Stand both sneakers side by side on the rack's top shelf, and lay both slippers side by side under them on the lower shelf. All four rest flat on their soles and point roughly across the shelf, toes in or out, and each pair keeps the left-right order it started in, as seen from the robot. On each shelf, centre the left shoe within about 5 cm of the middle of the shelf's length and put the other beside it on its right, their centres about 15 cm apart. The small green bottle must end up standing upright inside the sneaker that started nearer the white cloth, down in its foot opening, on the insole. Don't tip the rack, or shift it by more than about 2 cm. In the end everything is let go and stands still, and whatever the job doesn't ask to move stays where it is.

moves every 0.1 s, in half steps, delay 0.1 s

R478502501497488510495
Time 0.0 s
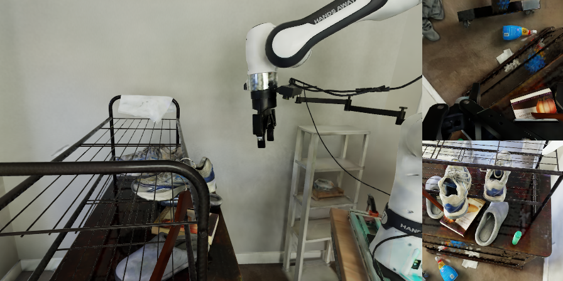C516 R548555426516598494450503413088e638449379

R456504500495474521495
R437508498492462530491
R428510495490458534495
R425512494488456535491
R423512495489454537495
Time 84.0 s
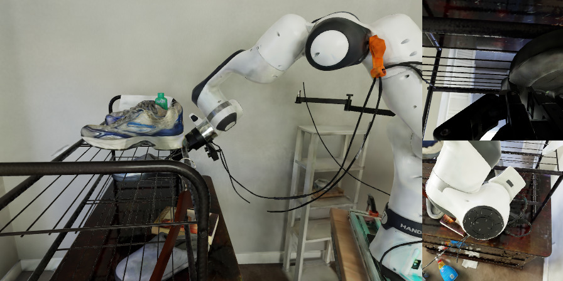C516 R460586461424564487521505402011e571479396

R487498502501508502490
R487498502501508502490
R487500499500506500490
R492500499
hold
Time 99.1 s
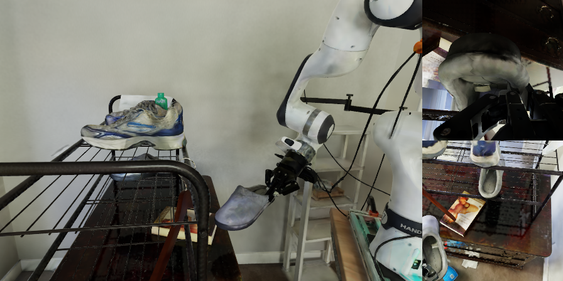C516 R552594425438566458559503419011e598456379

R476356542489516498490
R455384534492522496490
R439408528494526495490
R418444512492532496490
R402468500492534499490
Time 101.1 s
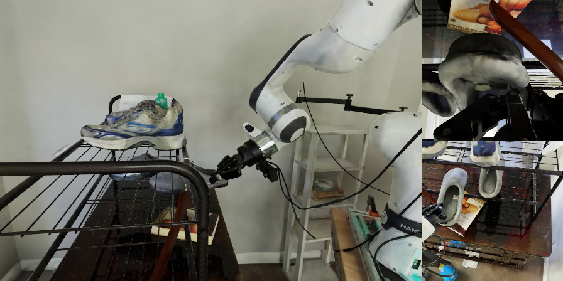C516 R501582418420558486516498401011e595463353

R414490485498508501490
R410492483499506498490
R407494483499508498490
R395496479499508498490
R412496484499506498490
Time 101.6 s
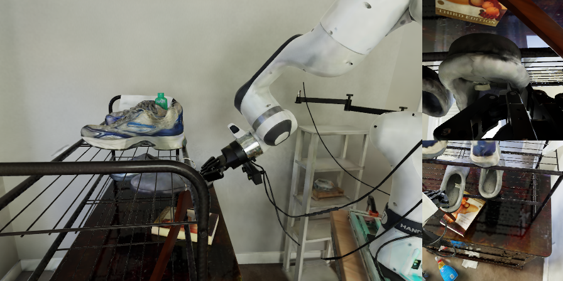C516 R488582414419557488512497401011e591466351

R417498483500506497490
R423500488500508497490
R426498489502508499490
R430500488500506500490
R437500491
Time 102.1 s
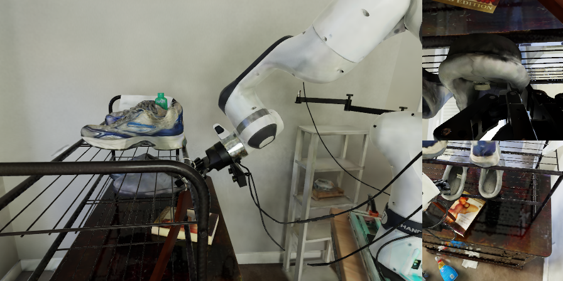C516 R477582410419558490510498401011e587471347

R445500492499506498490
R456498497
R463504497
R469508498
R473514500500504497490
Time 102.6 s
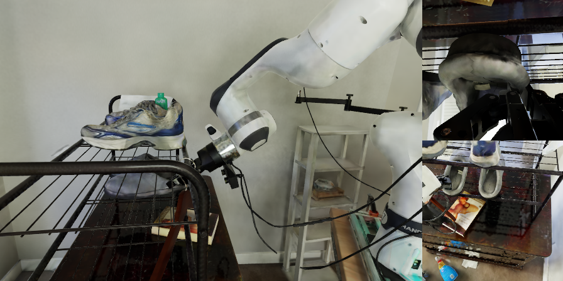C516 R473583409419558491509498400011e585474345

R473516500
R473516500
R474510498
R477508499
R479506498
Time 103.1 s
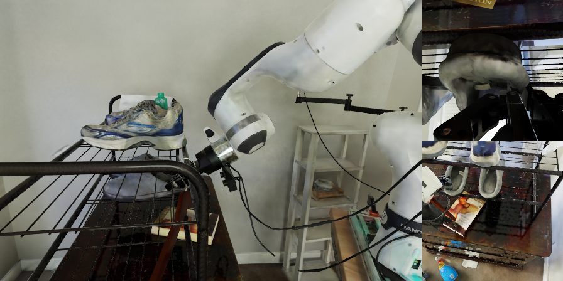C516 R472585409419558492509499400011e583475345

R479506498
R479506498
R482506498
R489506498
R493508497
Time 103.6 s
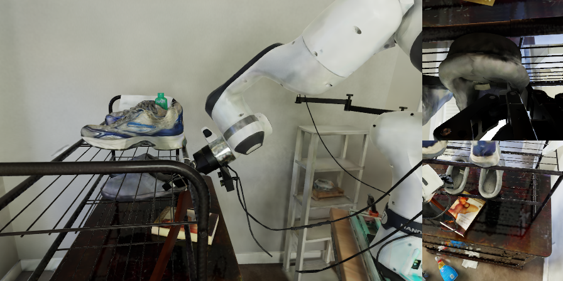C516 R469585409419558493508498400011e582477344

R499506498
R502504499
hold
hold
hold
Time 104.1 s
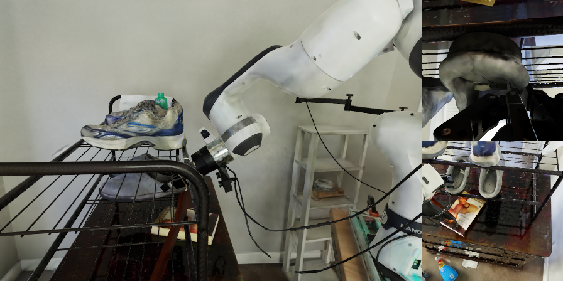C516 R469586409419559493508498400011e582478343

hold
R504498499499500498530
R503498500499500498530
R503496500499500498529
R503492500500498500519
R503490500500498500510
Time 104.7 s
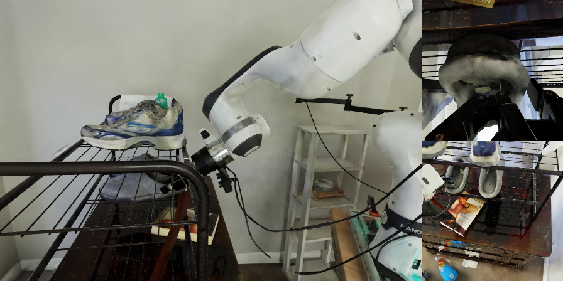C516 R469586409420559493507498400038e581478343

R503490500
R515476504
R527462508
R559442517
R588426521
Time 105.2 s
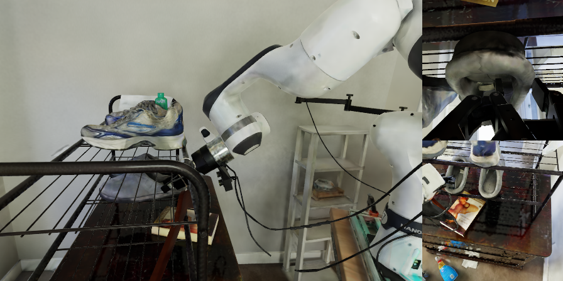C516 R470584412420559494507499400040e584476344

R605426521496498501512
R613436518493496500512
R612450514493494500509
R609462516493492500518
R606470518496492501518
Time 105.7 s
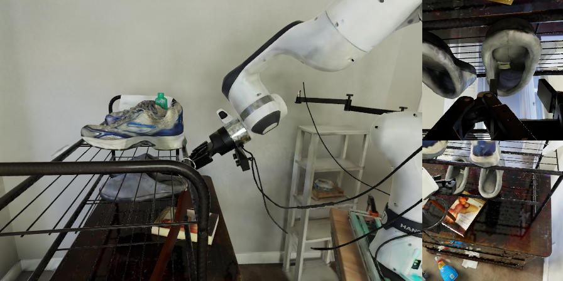C516 R485571421420560497504500400052e594466347

R599478518496492501518
R578490506496492501510
R566496500496490501519
R557500494496488501518
R551498493496488501515
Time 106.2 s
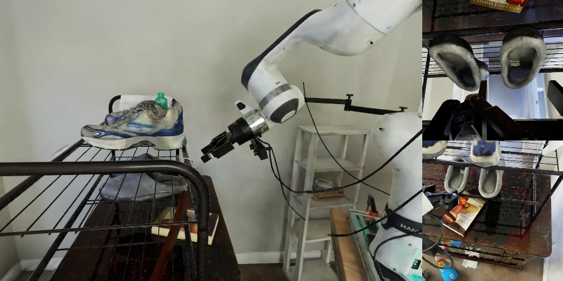C516 R497566428420560498503500400082e603459352

R546498492494488502506
R541500488495490503500
R534502486495490503500
R532502482495490503500
R529502482497488502500
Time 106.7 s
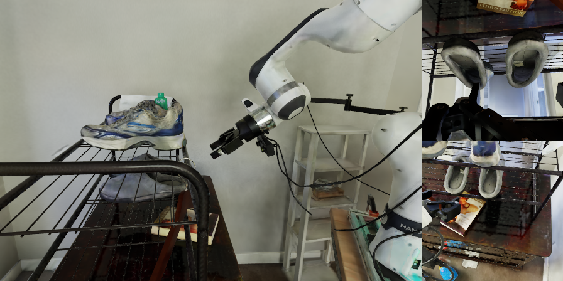C516 R502564431420560497503499400088e605458352

R530502484497488502500
R530502484497488502500
R526502482497488502500
R521504478497490502500
R517506476498490501500
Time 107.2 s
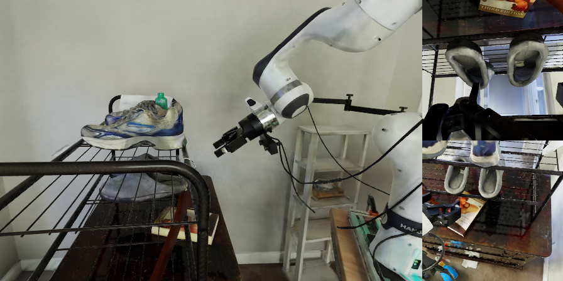C516 R505563433420560497503499400088e606458353

R515506472498490501500
R515506472498490501500
R516506474498490501500
R515506480498492501500
R511504487498494501500
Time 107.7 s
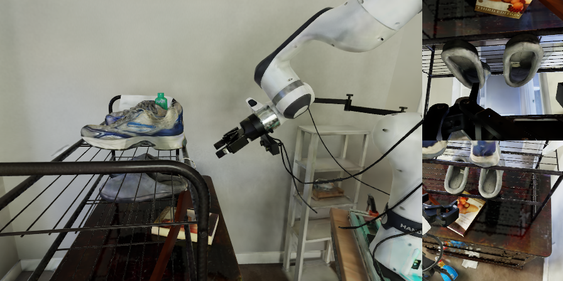C516 R506564430420560494506498400088e607458352

R505502494
hold
hold
hold
hold
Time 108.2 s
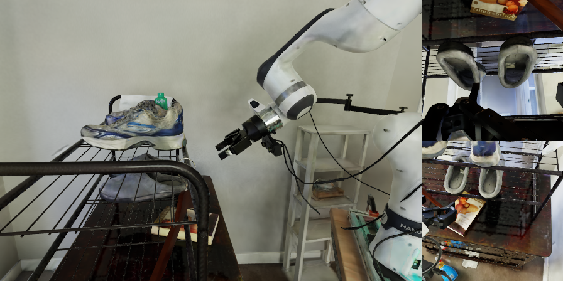C516 R507564429420559492508498400088e608457352

hold
hold
hold
hold
hold
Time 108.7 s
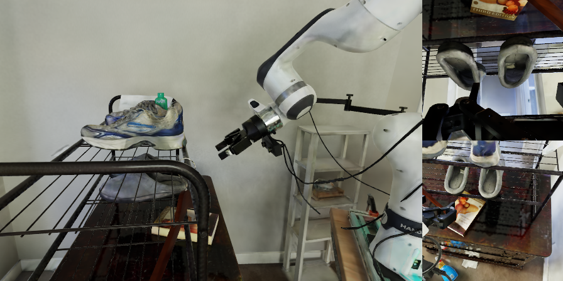C516 R507564429420559492508498400088e608457352

hold
hold
hold
hold
hold
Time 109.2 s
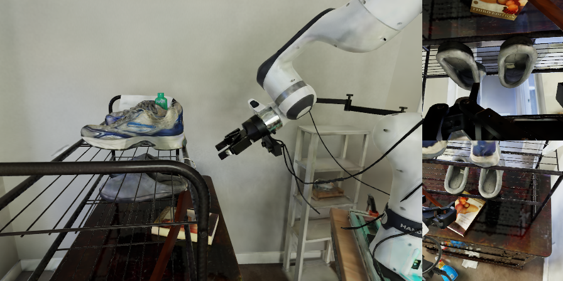C516 R507564429420559492508498400088e608457352

hold
hold
hold
hold
hold
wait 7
done
